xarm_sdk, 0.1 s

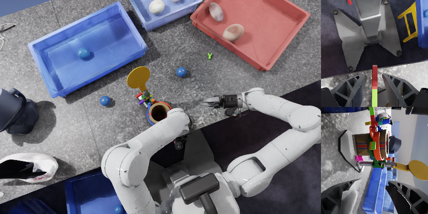R 361 -263 197, 40 88 -26, 17 21 96, 44. L 250 -36 164, -18 6 -98, 24 97 1, 24. Camera 191 77 1257, 22 -10 -97, -41 -91 0
right.set_servo_cartesian([360.9, -263.4, 196.8, 105.3, -3.7, 154.6])
right.set_gripper_position(472)
left.set_servo_cartesian([249.9, -35.8, 163.9, 179.2, -11.2, 166.2])
left.set_gripper_position(254)

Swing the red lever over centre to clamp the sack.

right.set_servo_cartesian([360.8, -263.4, 196.5, 105.3, -3.6, 154.6])
right.set_gripper_position(468)
left.set_servo_cartesian([248.0, -35.1, 160.2, 179.1, -11.2, 166.2])
left.set_gripper_position(224)
